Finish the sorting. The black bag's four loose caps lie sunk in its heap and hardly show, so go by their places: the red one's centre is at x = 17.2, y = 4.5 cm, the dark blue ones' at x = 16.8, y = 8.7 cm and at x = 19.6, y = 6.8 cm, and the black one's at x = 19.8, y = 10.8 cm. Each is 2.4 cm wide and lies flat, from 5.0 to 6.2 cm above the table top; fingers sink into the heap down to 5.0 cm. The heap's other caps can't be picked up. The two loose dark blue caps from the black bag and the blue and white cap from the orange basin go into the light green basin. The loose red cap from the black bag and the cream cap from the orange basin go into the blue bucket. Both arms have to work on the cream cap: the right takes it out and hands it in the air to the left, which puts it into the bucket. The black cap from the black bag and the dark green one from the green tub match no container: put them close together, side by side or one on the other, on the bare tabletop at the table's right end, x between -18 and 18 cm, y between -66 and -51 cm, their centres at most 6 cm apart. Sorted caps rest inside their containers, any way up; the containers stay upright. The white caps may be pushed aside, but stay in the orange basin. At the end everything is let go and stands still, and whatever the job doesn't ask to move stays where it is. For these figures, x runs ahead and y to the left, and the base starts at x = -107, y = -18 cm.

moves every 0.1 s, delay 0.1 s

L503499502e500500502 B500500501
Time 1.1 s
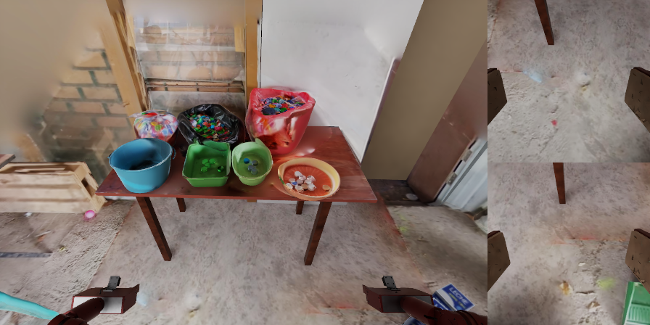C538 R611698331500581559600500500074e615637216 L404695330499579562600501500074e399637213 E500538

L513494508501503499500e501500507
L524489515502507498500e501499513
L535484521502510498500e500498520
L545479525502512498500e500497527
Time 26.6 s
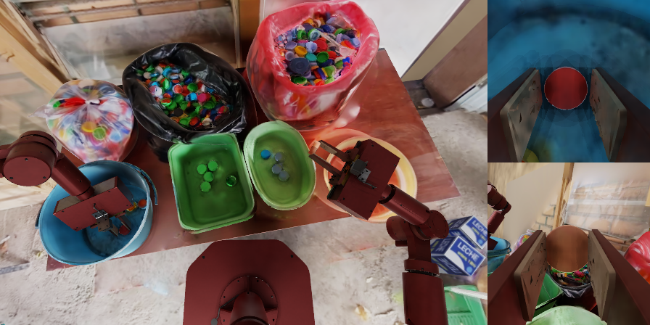C569 R533607298416476548552482583024e581628194 L415662264521587456410500457032e342570266 E500568

Le500507497
hold
hold
hold
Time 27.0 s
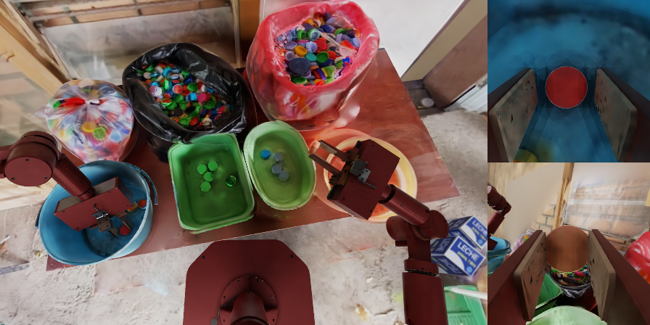C569 R533607298416476548552482583024e581628194 L415663264520587456409500458035e342571265 E500568

L500487502500498500514
L501475504500496499514
L504460509500487498500
L505448514500480497500
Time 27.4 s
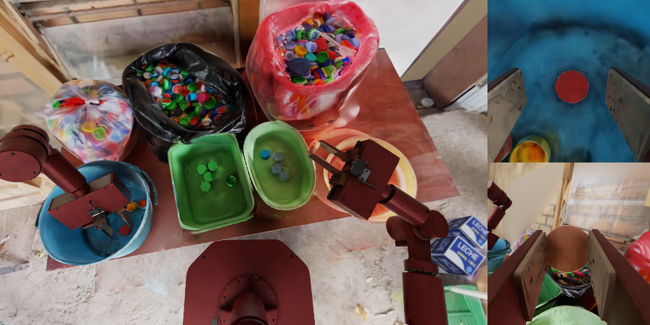C569 R533607298416476548552482583024e581628194 L416655265524587457412501453048e340568263 E500568

L508442518499476495500
L512441519497472494500e481486475
L520449521494471494500e489494483
L528457520492472493500
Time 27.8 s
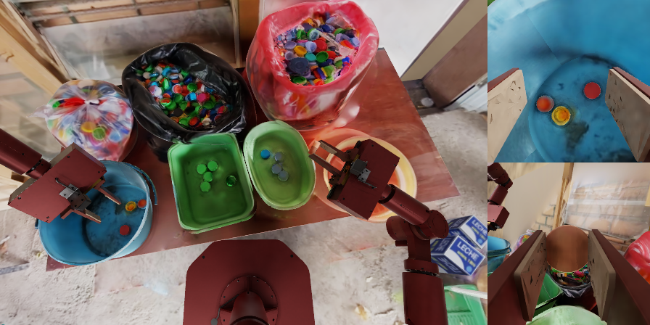C570 R537608298415476547551482584024e586629194 L425632271545583468438503421048e337562252 E500568

L541473519489473492500
L553487519486474491500
L559494518484475490500
L561499518483477490500
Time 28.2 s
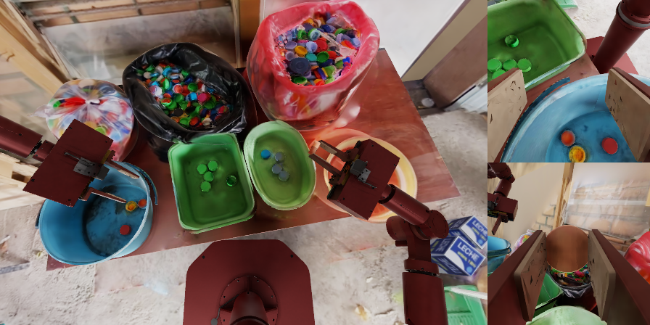C569 R533607298416476548552482583024e581628194 L440620282567571477475492404048e334562257 E500568

L560496517480478489500
L559492517478479488500
L558490517477480488500e526526519
L558489516476482487500e528527517
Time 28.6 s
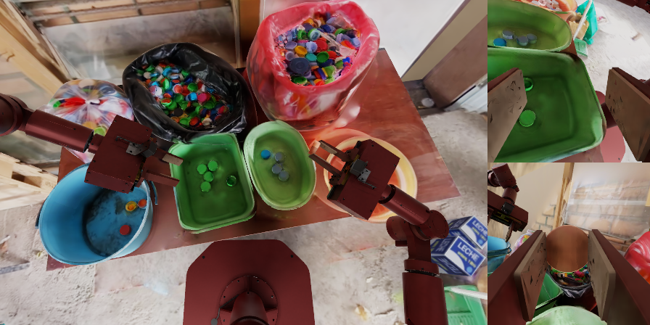C569 R533607298416476548552482583024e581628194 L465618291584551484504463407048e343569267 E500568

L558491514475484487500
L558491514474485487500
L558491514473487486500
L557492514472488485500
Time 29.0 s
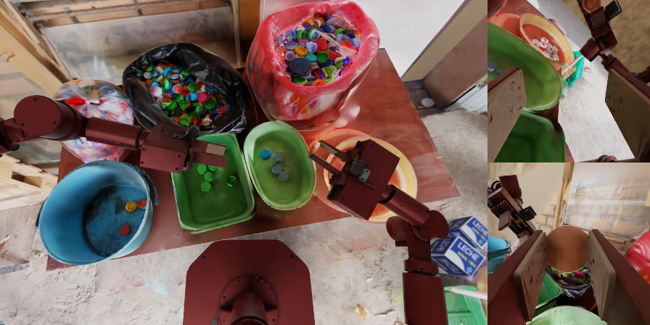C569 R533607298416476548552482583024e581628194 L490613298596527491514429431048e358582273 E500568

L556493511472491484500
L554492511473493484500
L547493510476495486500
L541492506479498487500
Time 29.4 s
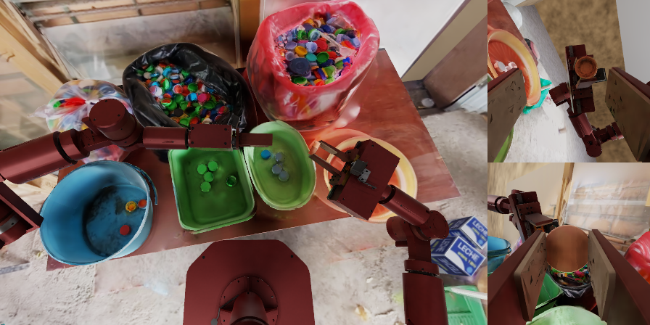C569 R533607298416476548552482583024e581628194 L513610305600502499501406467048e377599273 E500568

L532494501486500491500
L523497498491500494500e528518488
L512498499495500497500e516513490
L502500500
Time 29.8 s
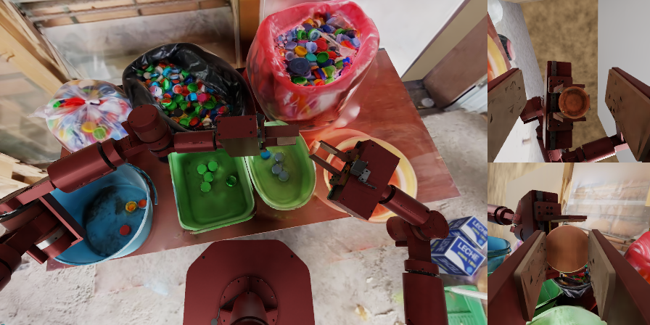C569 R533607298416476548552482583024e581628194 L525608306599489501489402486048e392609269 E500568

hold
hold
hold
L506499495500500500493
L512497490500500500493
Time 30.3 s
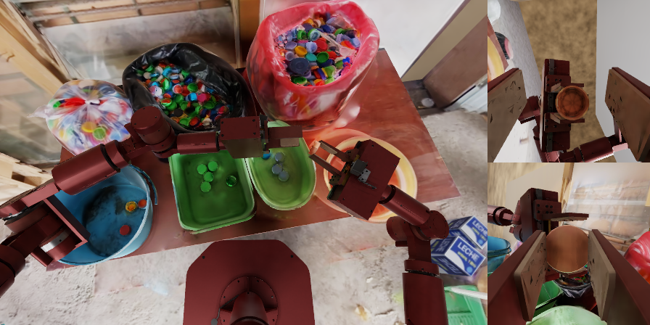C569 R533607298416476548552482583024e581628194 L527607305599489501489402486043e394610268 E500568

L514497489
L514498489
L510499492
L507500494
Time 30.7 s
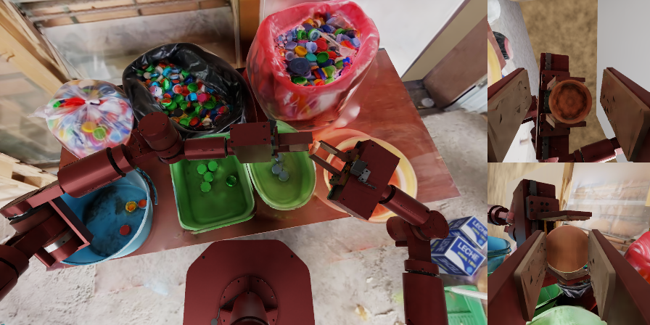C569 R533607298416476548552482583024e581628194 L531607302599489501489402486042e396610268 E500568

L504500497500500500468
L502500499501500500468
L501500499500500500488
L501500500500500500488
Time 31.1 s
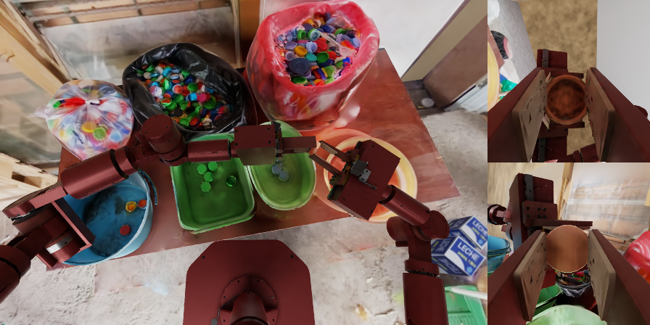C569 R534607298416476548553482583024e581628193 L533607301599489501489402486022e397610268 E500568

L500500500500501500488
hold
hold
hold
hold
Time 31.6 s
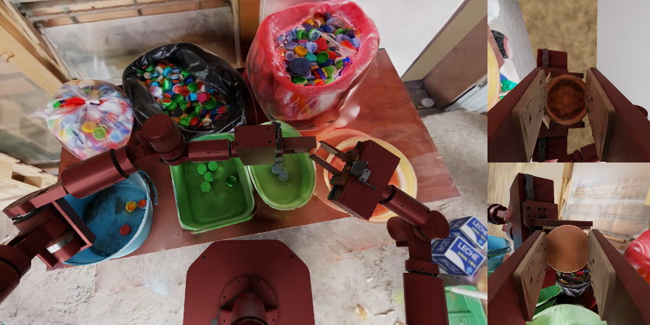C569 R534607298416476548553482583024e581628194 L533607301599489501489402486022e397610268 E500568

R500500500500499500516
R500500500500500500516
R503502498499500499508
R505503495498499497500
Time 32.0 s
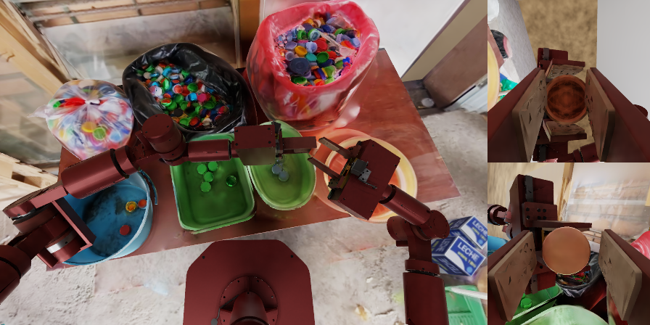C569 R534607298416476548552482583039e582628194 L533607301599489501489402486022e396610269 E500568

R495508499495497491500 L488501502504500502490
R485514504491495487500 L475503504507501503490
R474519508489492481500 L458507498516503507490
R466524511487490475500 L445511491525505511490
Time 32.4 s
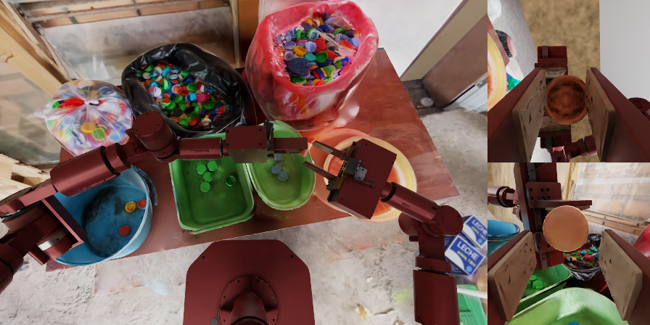C570 R533613298410494542543485589039e592631198 L530609299600493499493403478022e394608267 E500568

R462526510489489472500 L438512488529507512490
R460528508491489471500 L436512486529509512490
R459526506494489470500 L437511485529511512490
R460526505495489469500 L437510483529513511490
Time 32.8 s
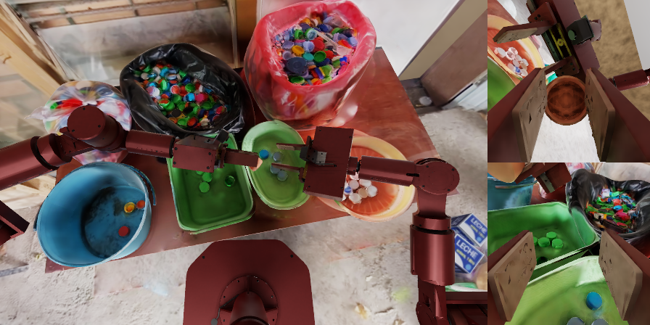C570 R514627301414545523519486597039e593632226 L501614291598517486504424435022e368595267 E500568

R458526502496490469500 L438510482529515511490
R456525500498490469500 L439510482528516512490
R462526498499491470500 L440511483526518511490
R468529498500492469500 L441511482525520510490
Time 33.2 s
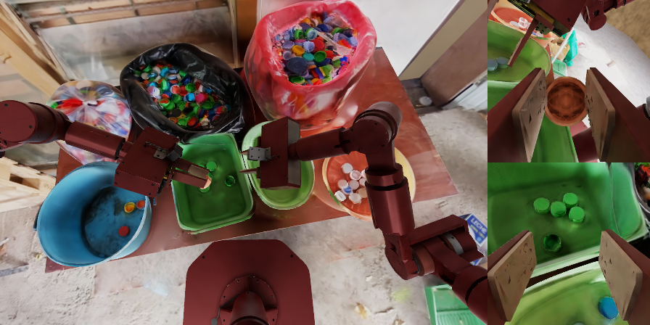C570 R499638301437577511501487599039e581625249 L478618283589539476496454411022e354585262 E500568

R477528497500493472500 L442510480524521510490
R486527498500495475500 L443509480523522510490
R492524499500496480500 L441507478521524510490
R496520499500497485500 L441504477519525510490
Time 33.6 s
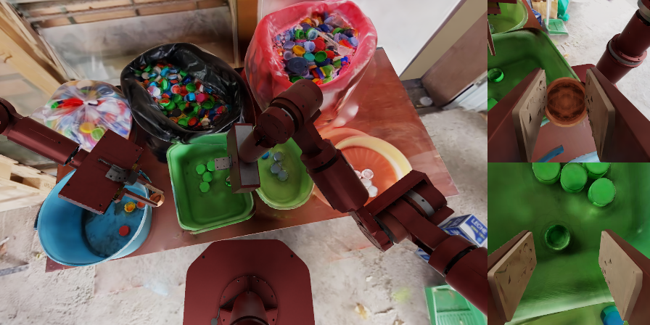C570 R489651299474596506485490598039e564613260 L449623271568565466464488407022e343576255 E500568

R497517500500499491500 L444509479517527510490
R498516500500500495500 L448514481516528509490
R499509500 L456527489513529507490
L463539496510530507490e509514506
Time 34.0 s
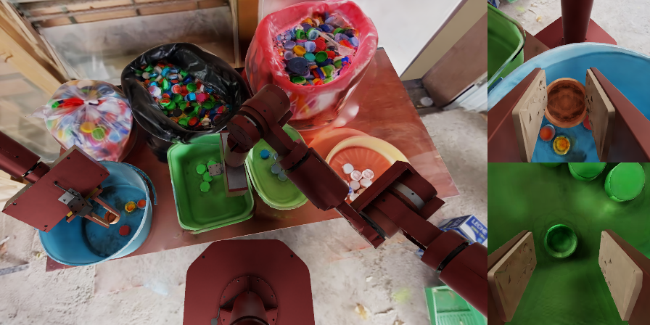C570 R489657299484599506484492598039e559610261 L429628264545580461433502426022e339572252 E500568

L473549501507530506490e517522513
Re496501494 L480556504503529504490
Re496501493 L486549506501523503490
L491541505500517502490
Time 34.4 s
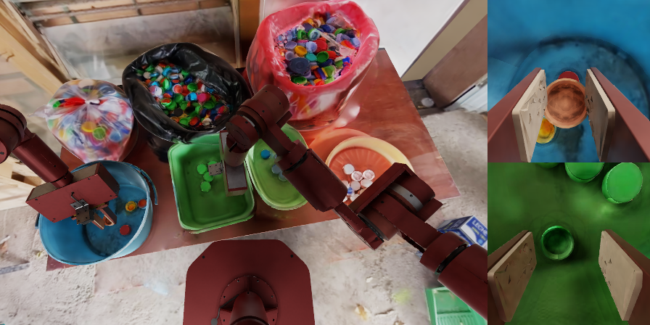C569 R486656300485599507485491598039e554609260 L413648267519587455407502464022e341577259 E500568

L495529503500510501490
L497520502500504501490
L499510501500502500514
L500503500500501500513
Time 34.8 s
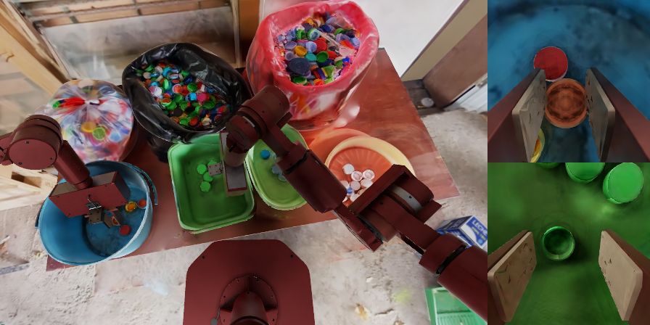C569 R486656300485599507485491598039e554609260 L411660268511587452403500477029e346582263 E500568

L501500500500500500505
L501500500
hold
hold
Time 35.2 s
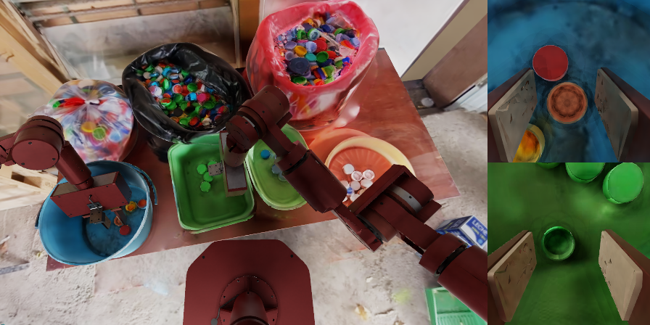C569 R486656300485599507485491598039e554609259 L411660268511587452403500478035e346582263 E500568

R502507498
R504513497
R504515497
R503515498
R502512499
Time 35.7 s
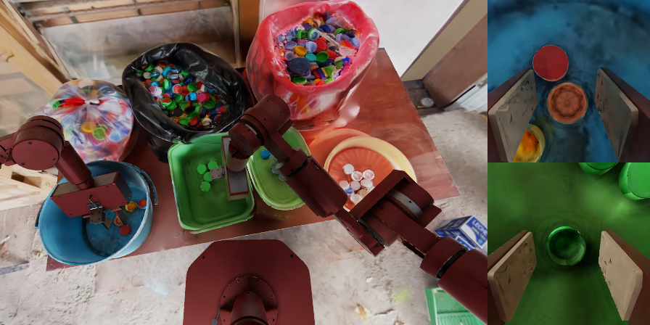C569 R487661299484599507485491598039e555611258 L411660268511587452403500478035e346582263 E500568

R501508499
R500505499500499500470
R500502500500499500470
R500501500500500500487
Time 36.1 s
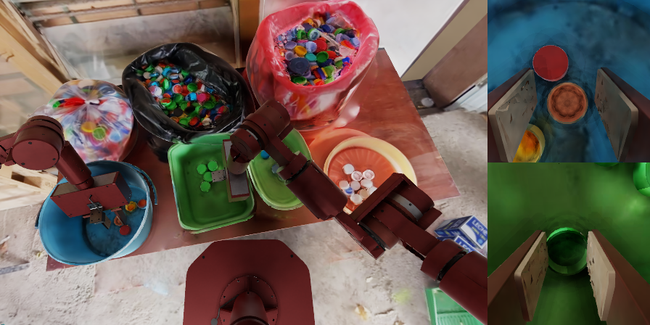C569 R487664299484599507484491598023e556612257 L411660268511587452403500478035e346582263 E500568

R500500500500500500487
R500500500500500500487
hold
R500488500 L500488499500499501512
R500475500 L501476498501497501512
R504463501500501502490 L502462496502490504500
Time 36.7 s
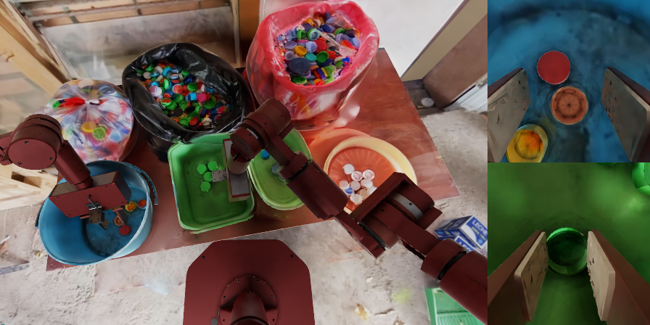C569 R487662299485599506484491598023e556612257 L412657267511587453403499476045e346581263 E500568

R508454503501501503490 L502452492502484508500
R522462506 L505453497503482509500
R535473509500500501490 L507455503504480508500
R548484513 L512463517504480507500
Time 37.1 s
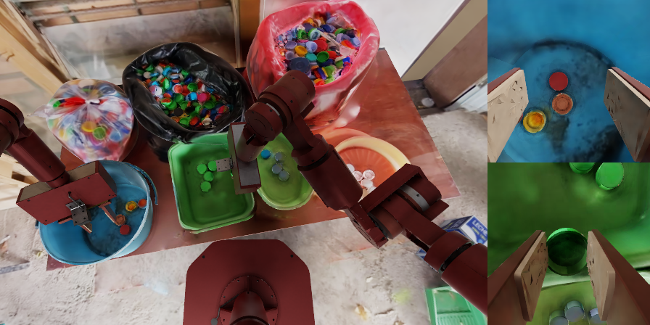C569 R494645300482598507485490598023e559610262 L414637266512590458413489452047e343574264 E500568

R558492515499500500490 L517471529503480507500e514491520
R562497516e535511504 L523480542503479506500e522494526
R563501516500500499490e535511500 L527488551503479505500
R562502515 L528494554503477505500
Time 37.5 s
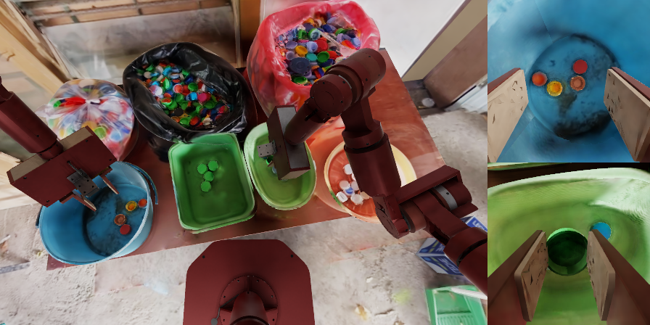C569 R518641307482598506484491598023e573614265 L421626280515593466435484426047e348569272 E500568

R562503514499500499490 L529498554504476506500
R562503514 L530502554505474506500
R563503514 L531505553506472505500
R562502514500500499490e534502497 L532507552505472504500
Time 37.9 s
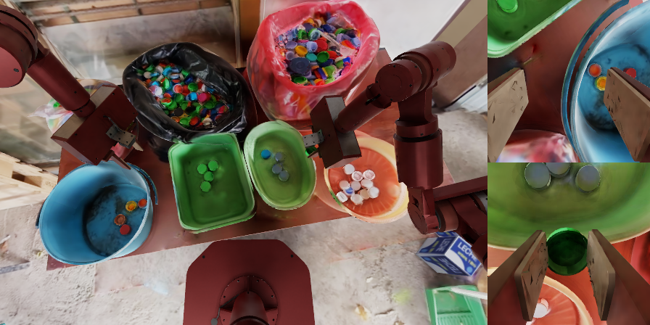C569 R545642313482598505483492598023e591616266 L434626304517596479471484406047e361565283 E500568

R562501515e532500497 L532508552505472504500
R561501517500502499490 L530511553505471503500
R561501517 L529513552505472502500
R561502518 L525518550505472501500
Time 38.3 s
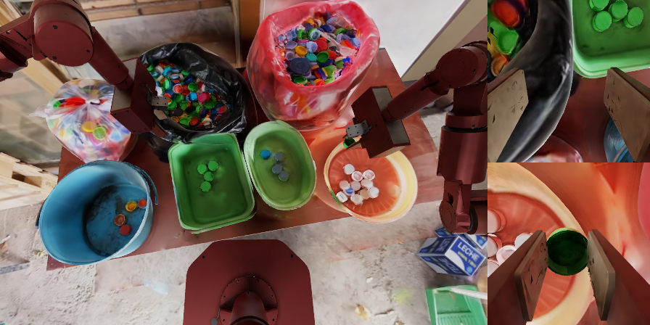C569 R571643320484599505483492598023e606616266 L447631327518598494516491402047e376564290 E500568

R562504518500501498490 L522522550506471500500
R559510516 L517522541505475500500
R558516514 L514521533504480499500
R554525509e521500487 L508519522503487499500
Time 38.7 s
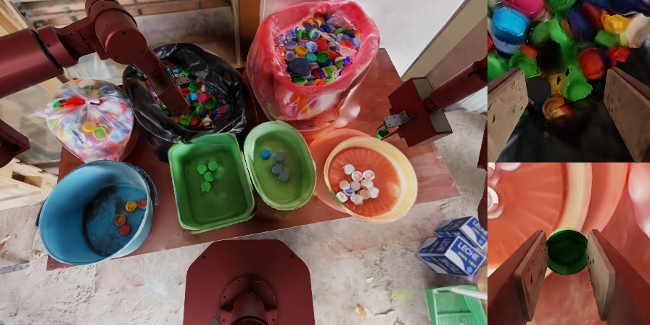C569 R597646327486599505483492598023e621613265 L455639347517598509555498416047e388566294 E500568

R548531505501501500490e516504483 L504517511502493500500e509504500
R537531502 L502510504501497500500
R528529500 L500502500
R516523499
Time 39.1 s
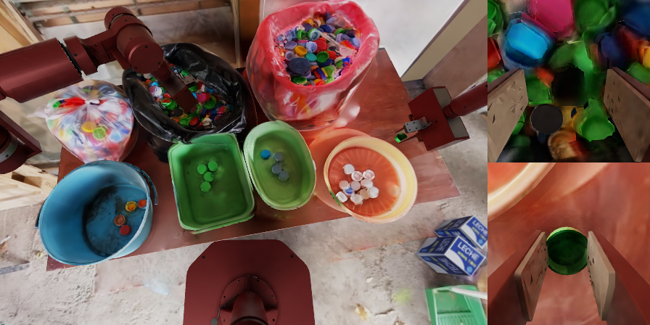C569 R616659330486599506483492598023e628613259 L456645352516598513563500422047e393568294 E500568

R507517500
R503509500500501500514
R501503500500501500512
hold
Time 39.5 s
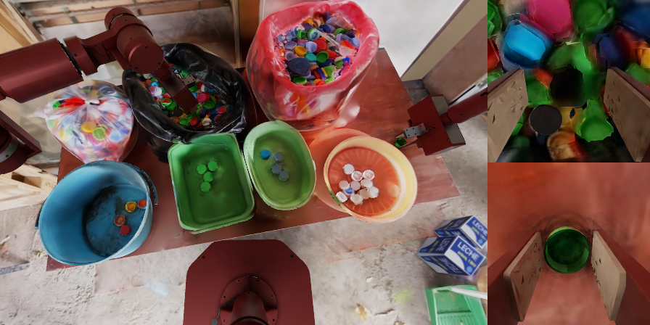C570 R622666331485599506483492598033e634615258 L459646351516598513564500423047e396569292 E500568

hold
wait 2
L501507500500500500493
L500513499500500500493
L500515499
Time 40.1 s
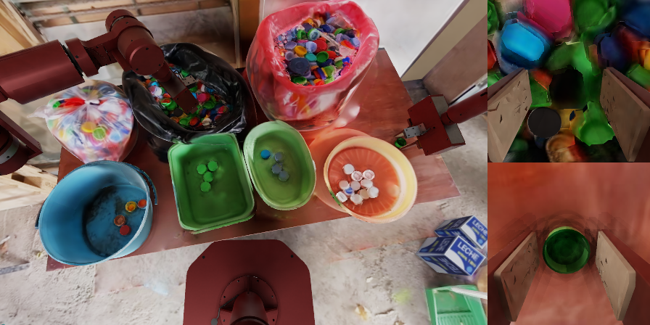C570 R622666331485599506483492598035e634615258 L459648350516598513564500423041e397570291 E500568

L500515499
L500511499
L500508500
L500504500499500500469
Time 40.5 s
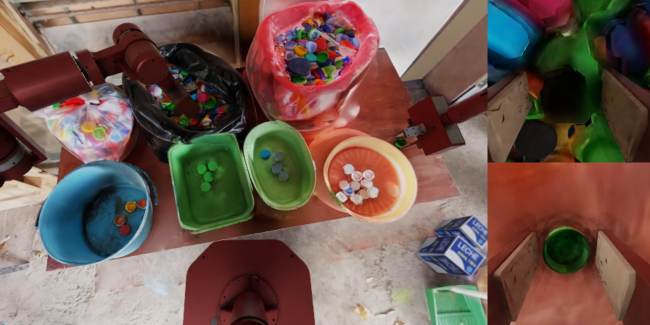C570 R622666331485599506483492598035e634615258 L459654350516598513564499423040e397573291 E500568

L500502500499500500469
L501501500500500500487
L500500500500500500487
L500500500500500500487
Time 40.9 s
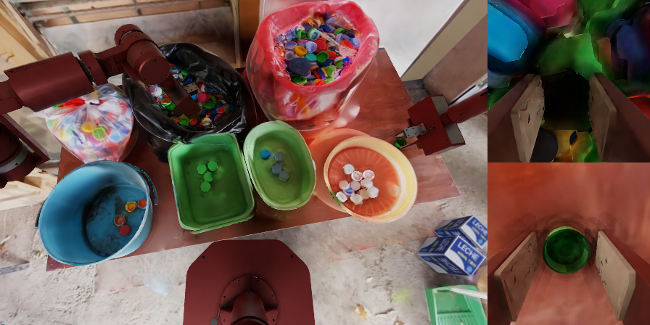C570 R622666331485599506483492598035e634615258 L460654350516598512564499423023e398573291 E500568

hold
R498488497 L503490497
R497476495500501500500 L506480494500501499490
R488466484500504500500 L517477484499503498490
R480460473499507500500 L528477473498505497490
R473466463498508500500 L535478466498507496490
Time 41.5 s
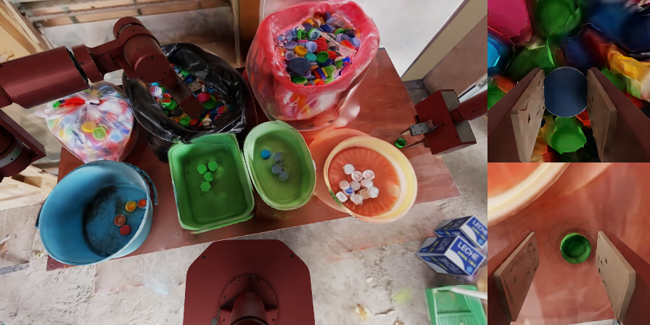C569 R616653325486599507490492599035e629614256 L463646346519598510560497420023e394569294 E500568

R468473457498509500500 L539479463498507496490
R465485452497510500500 L541480462498507495490
R463494450497510500500 L541481462498507495490
R464505450497510500500 L545490465499507494490
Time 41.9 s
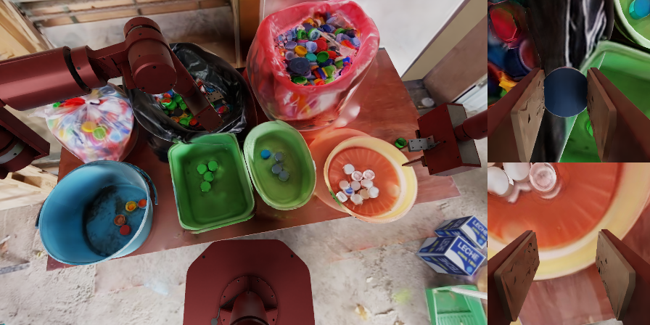C569 R600644302487599505508496600035e623621249 L482636328527596504550489414023e398568294 E500568

R465513452497510500500 L549497468499507493490
R471519460498508501500 L551509474499507493490
R477522469499507501500e494512464 L552519480500507493490
R486521481499504500500e502506472 L551527484500506492490
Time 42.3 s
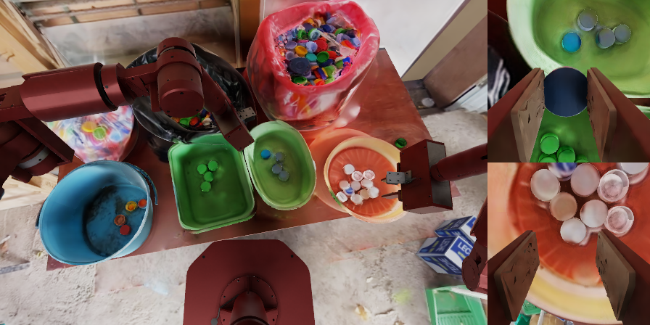C569 R588650286487599504520499598035e615627237 L501638318537593501541484410023e407571294 E500568

R493520489500501500500 L550531486500505492490
R498511495 L545533487501505493490e532515489
R500503498 L543533488502505494490e532514487
L534528492502503495490
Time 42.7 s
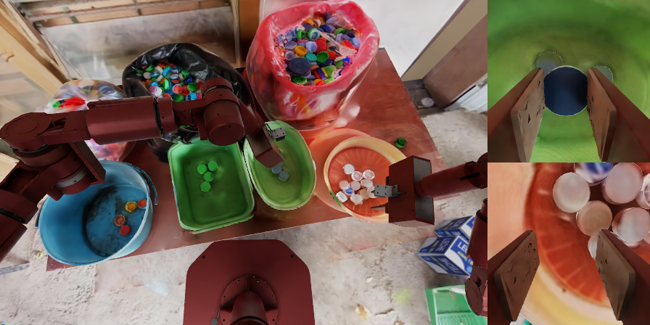C569 R585656282486599504523500597035e616629229 L522651313547588499532482407023e420579289 E500568

L527525493501502496490
L516520494501502497490
Re506498503 L507515497
Re507498503 L503508499500500500514
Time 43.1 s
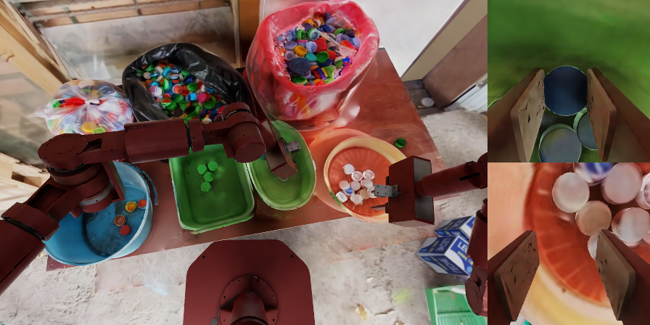C570 R589657282486599503521500598035e621630229 L535662310551586500529482406023e433586282 E500568

L499503501500499500512
L500501500500500500505
Le501495502
hold
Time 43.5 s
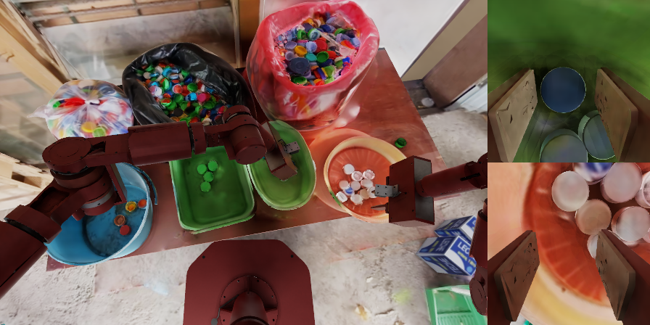C570 R589657282486599504521499598035e622630230 L535664310551586500529482406035e434587282 E500568

hold
hold
hold
R499503499499501497471 L496488500500501501512
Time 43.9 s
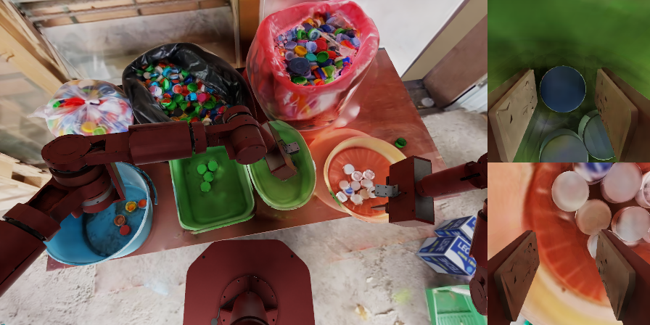C570 R589657282486599504521499598035e622630230 L535664310551586500529483406035e434585283 E500568

R499507497498502495471 L492478500501502502512
R498510496498503493500 L475472502502507507500
R498513495498504492500 L458469504503511512500
R498512497498503495500 L450467507504513513500
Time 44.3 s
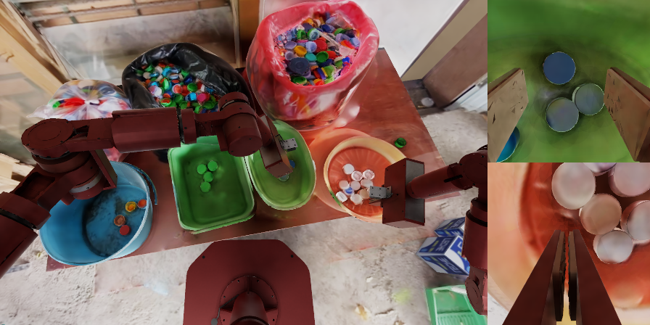C570 R589661281495600502525499597001e621630230 L528654309544590497522486404047e429578287 E500568

R499511498499501497500 L448467509504515514500
R500508499 L446468513503515515500e485462513
R500506499500501499500 L446469516503514514500e486463510
R495503503500505499505 L446477523503513513500
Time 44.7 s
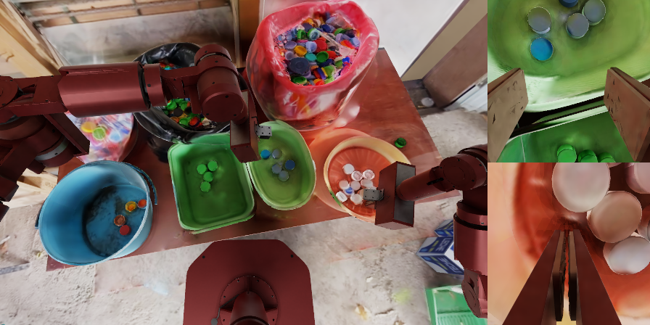C570 R589665281500600501528499596001e619631230 L502639314521598494499494400047e421563293 E500568

R490501506500509500505e491501508 L446486527503513513500
R492500506500508500511e494500507 L447496533502512512500
R495500504500505500511 L450505537501511510500
R495500503500505500514 L452510537501510509500
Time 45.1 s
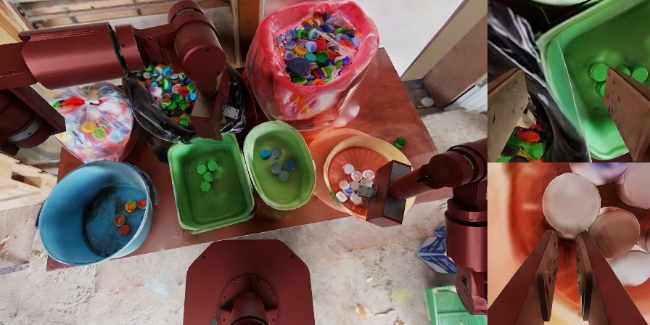C570 R586666282500600500538499593011e616631231 L482636325504600494481495402047e418557294 E500568

R495500503500505500512 L453512536500510509500
R494499505500506500511 L459513531500508507500
R493499506500507500509 L467513525500506506500
R491500509500510500500 L478514516500504504500
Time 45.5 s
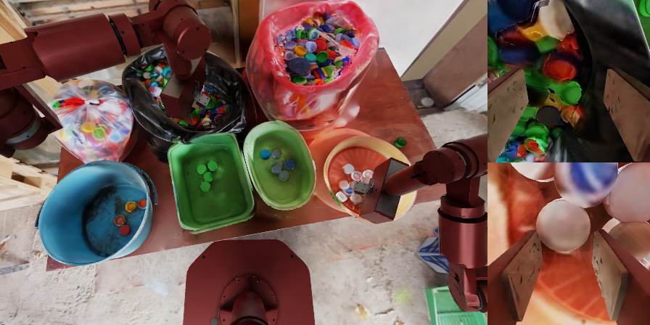C570 R583665284500600501546499589032e613632232 L462642340491599495469493405047e417558294 E500568

R489501511500513500500 L488515508500502502500
R488501511500513500500 L495508503
R488501511500513500500
R491501509500510500500
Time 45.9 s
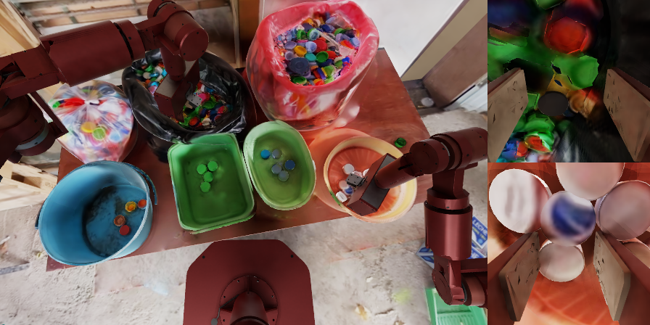C570 R578666289501600500564500577032e606632235 L457646343488599495466491406047e419561294 E500568

R493500506500507500500
R496500503500503500500
hold
hold
